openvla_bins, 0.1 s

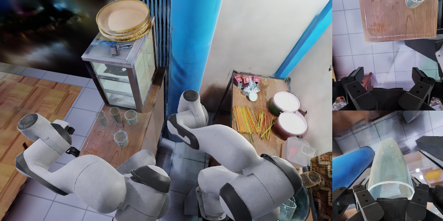R 98 66 1093, -3 41 91, -55 76 -35, 61. L -478 207 902, -2 52 85, 95 27 -14, 85. Camera 1207, 0 -54 -84

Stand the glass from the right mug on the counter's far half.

105 127 129 130 120 125 64 128 128 128 128 128 128 255
